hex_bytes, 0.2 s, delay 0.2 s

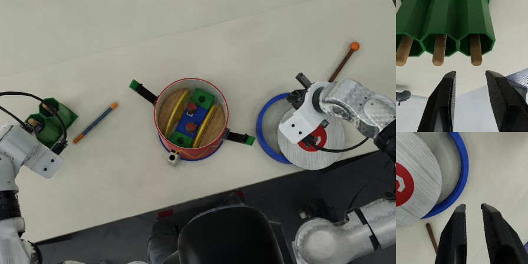R 194 807 246, -30 91 28, -70 -41 58, 14. L -354 794 169, -39 87 30, -61 0 -79, 28. Camera 932, 0 98 22, 100 0 0

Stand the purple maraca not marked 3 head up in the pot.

800800800800800800D457FF802805800800800A69
